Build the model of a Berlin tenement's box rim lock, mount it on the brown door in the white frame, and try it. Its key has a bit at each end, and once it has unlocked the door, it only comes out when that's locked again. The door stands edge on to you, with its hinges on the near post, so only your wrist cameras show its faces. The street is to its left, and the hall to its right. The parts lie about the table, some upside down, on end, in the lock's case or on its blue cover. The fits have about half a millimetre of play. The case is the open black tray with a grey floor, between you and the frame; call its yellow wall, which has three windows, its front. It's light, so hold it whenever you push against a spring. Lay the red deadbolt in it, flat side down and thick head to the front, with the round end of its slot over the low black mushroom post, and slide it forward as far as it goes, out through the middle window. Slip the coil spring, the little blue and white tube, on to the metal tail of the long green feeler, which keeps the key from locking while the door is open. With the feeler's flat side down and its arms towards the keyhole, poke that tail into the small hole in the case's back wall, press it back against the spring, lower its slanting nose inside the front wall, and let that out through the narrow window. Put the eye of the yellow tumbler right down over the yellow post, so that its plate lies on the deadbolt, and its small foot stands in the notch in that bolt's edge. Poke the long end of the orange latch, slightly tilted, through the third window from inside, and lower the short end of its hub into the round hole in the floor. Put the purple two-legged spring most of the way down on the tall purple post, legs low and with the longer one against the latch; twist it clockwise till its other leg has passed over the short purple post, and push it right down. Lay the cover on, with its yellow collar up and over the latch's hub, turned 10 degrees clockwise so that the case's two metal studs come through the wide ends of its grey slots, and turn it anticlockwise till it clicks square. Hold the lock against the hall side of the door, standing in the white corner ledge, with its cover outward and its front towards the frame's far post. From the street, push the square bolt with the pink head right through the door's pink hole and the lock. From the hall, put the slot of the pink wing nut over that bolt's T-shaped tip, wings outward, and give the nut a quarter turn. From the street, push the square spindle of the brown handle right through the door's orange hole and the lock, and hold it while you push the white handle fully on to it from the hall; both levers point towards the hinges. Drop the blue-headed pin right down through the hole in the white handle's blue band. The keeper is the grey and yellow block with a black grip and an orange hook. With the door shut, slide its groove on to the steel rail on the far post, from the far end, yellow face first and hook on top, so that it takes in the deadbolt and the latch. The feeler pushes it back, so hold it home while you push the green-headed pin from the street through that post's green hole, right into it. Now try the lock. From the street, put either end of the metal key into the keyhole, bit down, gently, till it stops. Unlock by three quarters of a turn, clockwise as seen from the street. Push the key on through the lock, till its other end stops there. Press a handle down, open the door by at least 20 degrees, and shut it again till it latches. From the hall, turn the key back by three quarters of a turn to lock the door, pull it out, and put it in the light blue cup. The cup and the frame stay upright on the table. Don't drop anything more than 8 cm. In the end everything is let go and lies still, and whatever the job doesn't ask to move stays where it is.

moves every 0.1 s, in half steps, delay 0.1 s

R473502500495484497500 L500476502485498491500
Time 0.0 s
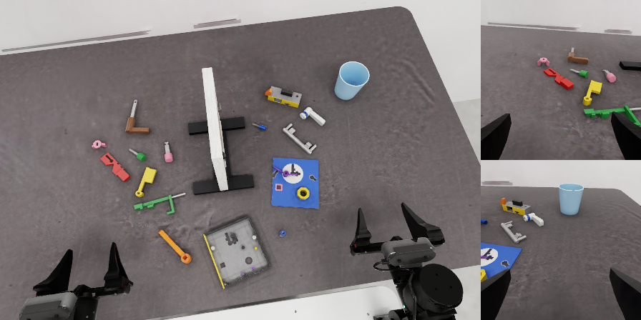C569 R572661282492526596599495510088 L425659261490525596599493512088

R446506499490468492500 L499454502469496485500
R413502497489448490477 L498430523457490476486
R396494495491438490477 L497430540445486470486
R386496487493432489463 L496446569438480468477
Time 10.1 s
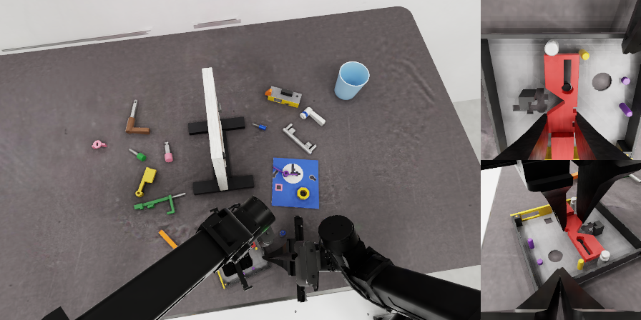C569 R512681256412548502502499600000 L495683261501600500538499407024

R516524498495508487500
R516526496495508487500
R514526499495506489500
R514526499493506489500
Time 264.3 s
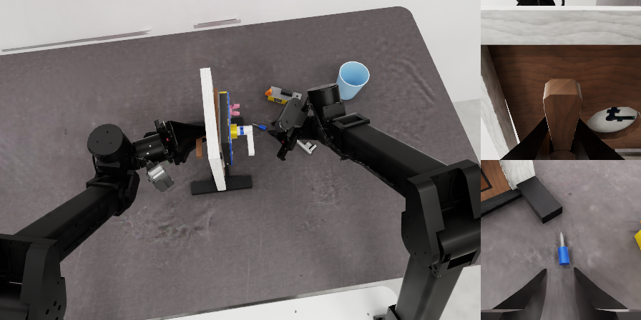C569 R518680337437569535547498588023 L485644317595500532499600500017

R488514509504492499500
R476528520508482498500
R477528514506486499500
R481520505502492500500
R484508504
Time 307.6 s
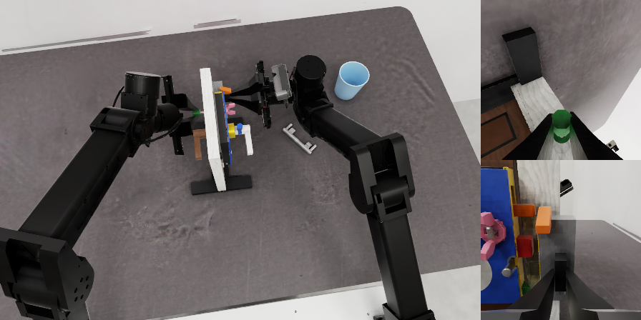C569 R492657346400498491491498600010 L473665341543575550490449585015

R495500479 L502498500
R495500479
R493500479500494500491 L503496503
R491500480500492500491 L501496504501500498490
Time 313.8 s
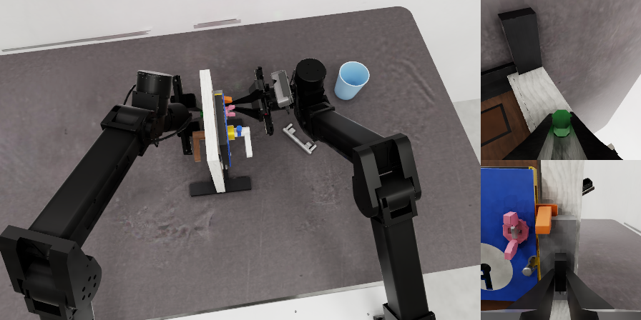C569 R492657340401499486486497599010 L477665340543576549489451586015

R509498510 L512496505
R509500510 L510496506
R507498511 L510496506
R507498511 L512496505
R507500511 L512496505
R507500511 L510496506
R504498509 L510496506
R504500507 L507496504
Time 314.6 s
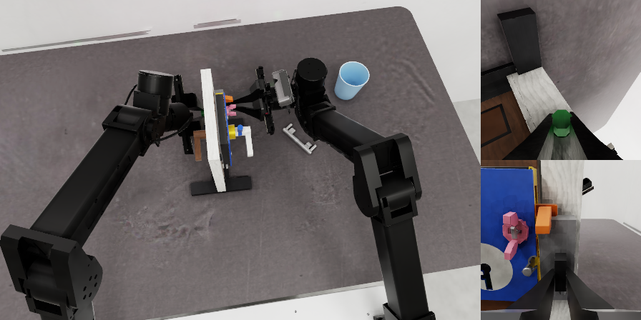C569 R493657341401499486486498599010 L478665341543575550489450586015

R501500506 L504496501
R501500504 L504496501
R499500504 L504496501
R499500504 L504496499
L504496499
L502496500
L502496500
L502496500
L504498499
L502496500
L502496500
hold
R500500500 L500498500
R500498500500500500514 L500498500500500500514
R500500500500500500508 L500498500500500500511
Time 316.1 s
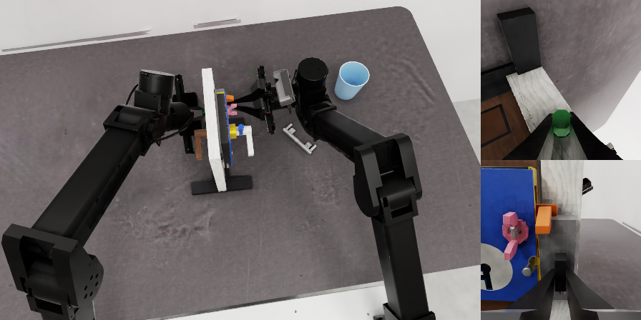C569 R493657341401499487487498599010 L478665341543575550489450586015

R500500500500500500505 L498500499500500500508
R504506501 L490512492495498505500
R504506501 L490510494497498505500
R504506501 L490510494495498505500
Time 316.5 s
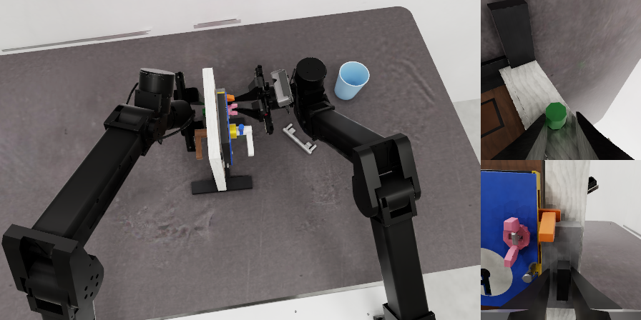C569 R492656341401499486486496599017 L480663342545573552488448584026

R532504504 L481496482495498505500
R558502508 L470482472495498505500
R551492539484526492500 L451480469495498505500
R526484562471548484500 L433488471495498505500
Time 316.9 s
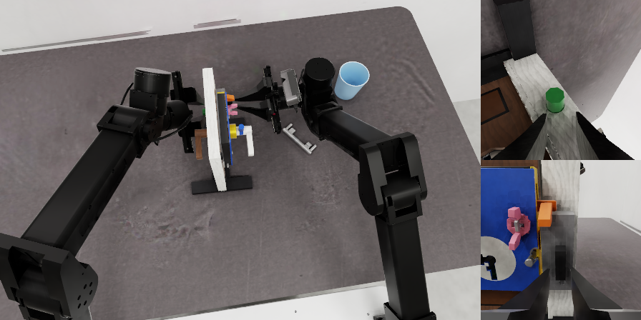C569 R499657343401500490490500599017 L478659339545572552489447584026

R508502564464564470504 L428506476493498506500
R511530553459568459500 L434516481493498506500
R535558524457564445505 L447520484493498506500
R556570503459558434500 L453518485493498506500
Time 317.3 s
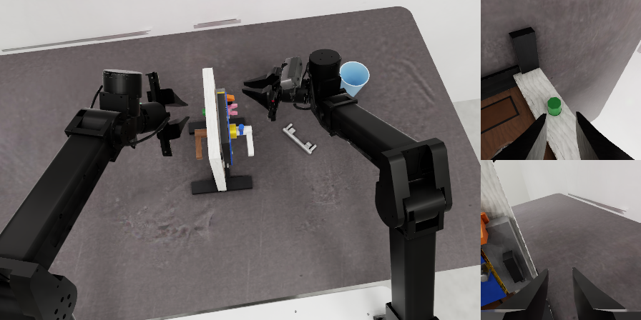C569 R502658353406523526531520593021 L467656337544573552488447584026

R575570471464546429500 L469516489495500503500
R586568448467538426500 L481516490495500503500
R592558432470526427500 L490516492493498504500
R593544426473518431500 L492514494495498503500
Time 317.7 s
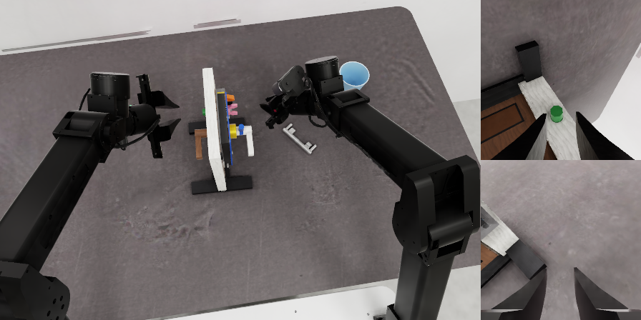C569 R515669347437567539564516575023 L464656336545573552489447584026

R591530420474510436500 L490514494495498503500
R589520416477506440500 L490516494495498503500
R578512425479502449500 L492512494495498503500
R567506436484500459500 L493510496
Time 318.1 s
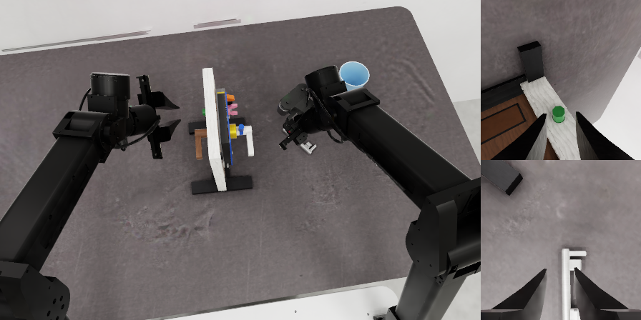C569 R532674333473591530573499569023 L463657335544574551489448585026

R535520467490498476500 L494508499
R508534492495498489500 L496504501
R497526503 L498504500
R497514503
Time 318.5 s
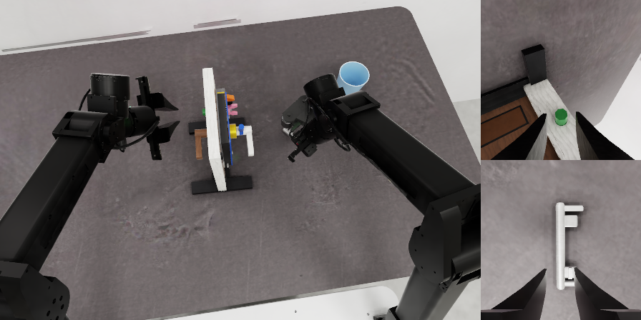C569 R538678327487596524572493569023 L463658335543575550489449585026

R497502503
R497500503
hold
hold
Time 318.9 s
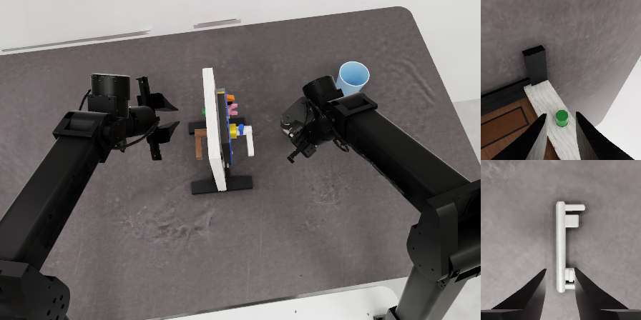C569 R538679327487596524572493570023 L463658335543575550489449585026

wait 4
R496520507502500501500
R493540512503498503500
R492540510
R494528508
R496514507
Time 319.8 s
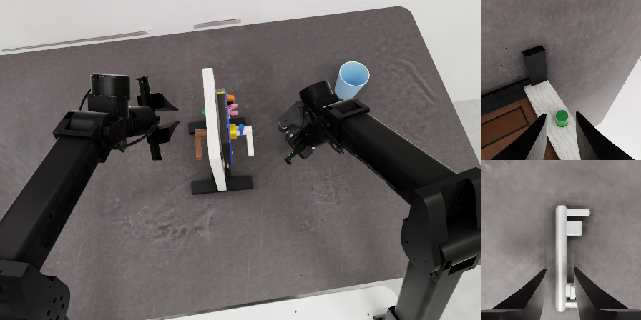C569 R537684329486596525571492570023 L463658335543575550489449585026

R497512503
R498506499
R498504499
R498504499500500500476
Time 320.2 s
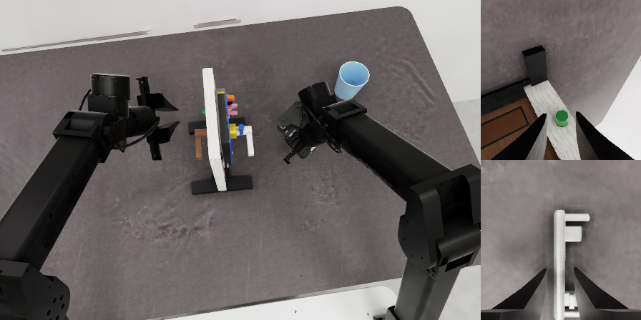C569 R537686330486596526571492570023 L463658335543575550489449585026

R498502499500500500476
R501502498498500500489
R501502498498500500491
R501502498498500500491
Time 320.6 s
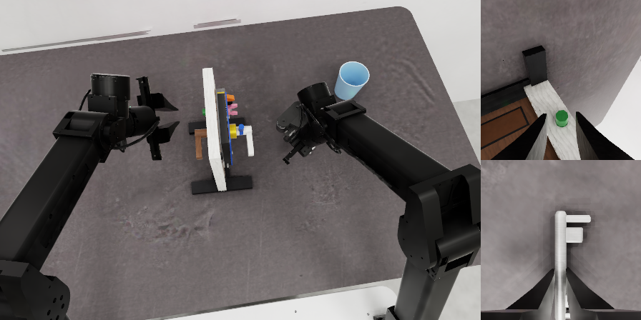C569 R536686330485596526571492570009 L463658335543575550489449585026

R501502498498500500491
hold
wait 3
R501478498 L503496489511516512500
R503452495 L507490480522530523500
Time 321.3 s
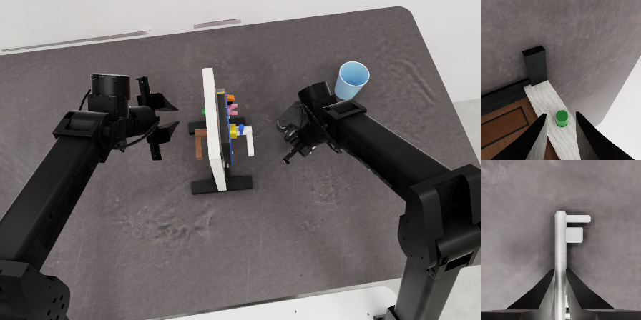C569 R537686329485596525571493570009 L463658335543575550491449585026

R487454464496472507491 L513480468534548537500
R471464433492444516491 L518470463544560545500
R460480405488424528491 L516472457549566550500
R458484397490418533491 L514476457550568552500
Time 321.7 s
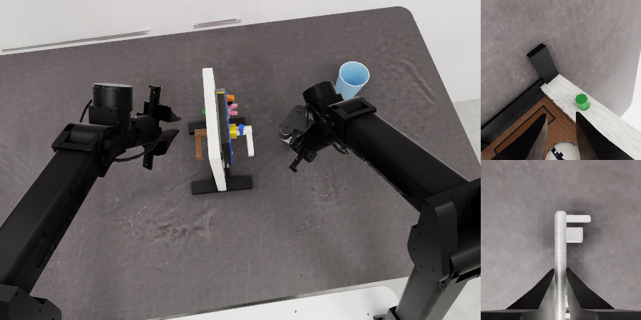C569 R535681320476596514555502584009 L465656328542575551528436571026

R458474397497420540491 L512478456550570554500
R458468397503422545491 L510478456551570555500
R459460401509426551491 L509480454551568555500
R462458404511430555491 L509482454553568555500
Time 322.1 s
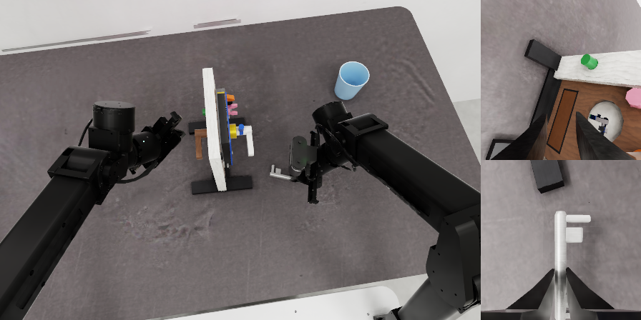C569 R529678300451587491508514599009 L466654318541573554572437530026

R467456417512442550491 L509484454551568555500
R472456429513454546491 L510484456551568557500
R478460446514466540491 L510486456551568557500
R483464457513474536491 L512490458551568555500
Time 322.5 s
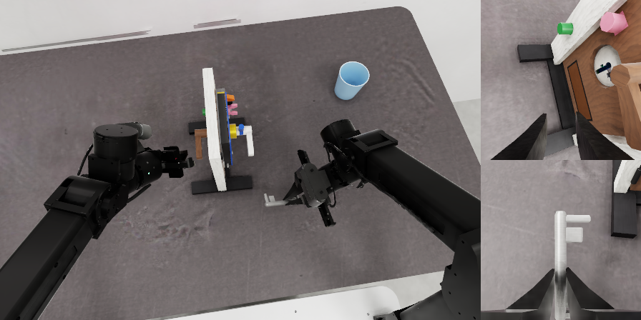C569 R525672285434571476471505596009 L468653309540571558592465480026

R488474476508486523491 L519492460551568555500
R491482490505494511491 L523492461551568555500
R495488497503498505491 L532494463550570554500
R495488497 L536496464550570554500
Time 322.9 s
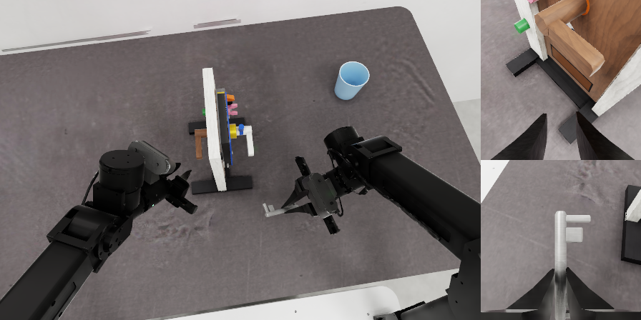C569 R524669281429565473463498593009 L471654300541568561578509438026

R495490497 L545498466552570551500
R495490497 L552496469551568549500
R496492499 L567496469553570547500
R498494499 L577498469554570544500
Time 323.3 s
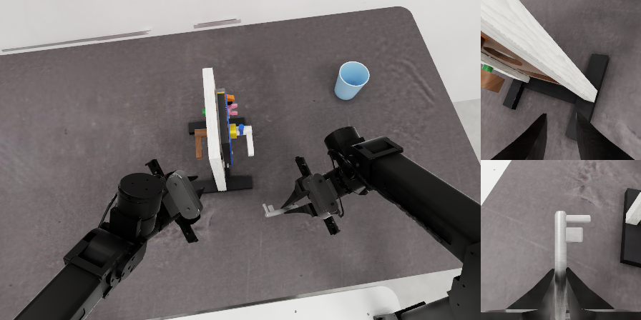C569 R523669281428564473463497593009 L478656293544566561542545421026

R498496500 L591500467554572542500
L599500465555572540500
L601504457557570538500
L599504449556568536500
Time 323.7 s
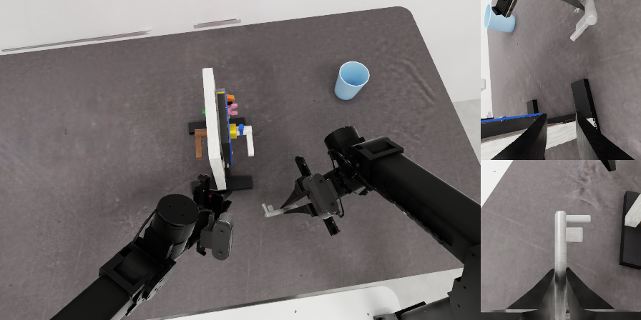C569 R523668280427563473463497593009 L496658285555560558482576437026

L585500452551558531500
L574498457545550524500
L555504480531532515500
L545510497518520506500
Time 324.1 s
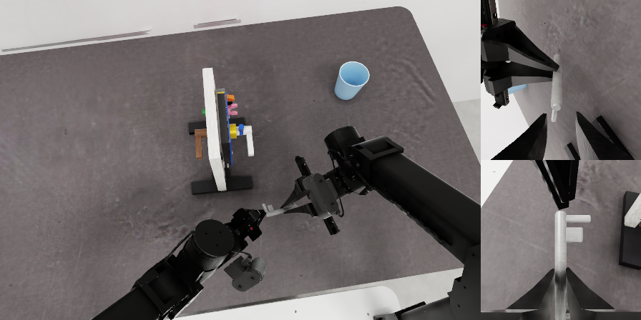C569 R523668281427563473463497593009 L511661277564556553450582473026

L526502504508508500500
L515492501505504497500
L508490498
L505492497
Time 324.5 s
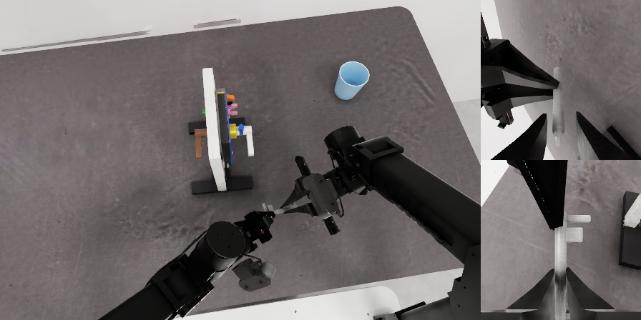C569 R523668281427563473463497593009 L515662277564555553446582481026

L505494497
L505494495
L503496495
L503496497
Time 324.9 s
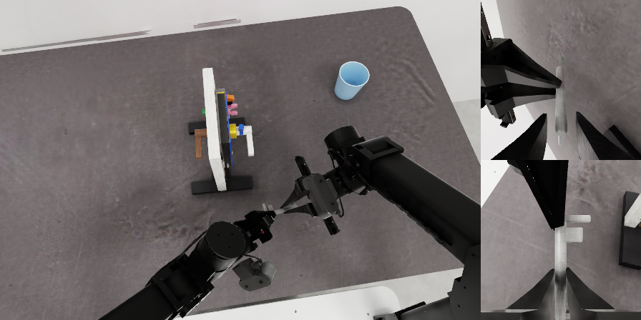C569 R523668281427563473463497593009 L515662277565554553446582482026

L503496497
L502496500
L502496500
hold
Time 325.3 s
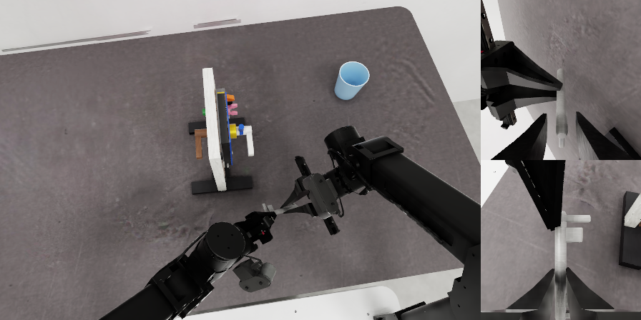C569 R523668281427563473463497593009 L516662277566554553447583481026

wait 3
L513510509
L524520521
L523522519
L516518515
